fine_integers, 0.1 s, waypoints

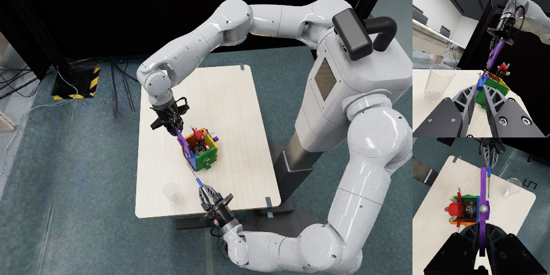R 496 -51 232, -19 19 -96, 88 47 -9, 7. L 415 139 131, 46 -89 -2, -77 -40 50, 10. Camera 428 470 1071, -4 -50 -86, -100 9 0
49632,-5131,23166,-14983,-24543,-876,702,41540,13879,13135,16480,-4914,11670,1046

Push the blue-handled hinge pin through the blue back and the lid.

49599,-4624,22709,-15558,-25064,-30,0,41543,13789,13210,16453,-4944,11675,0
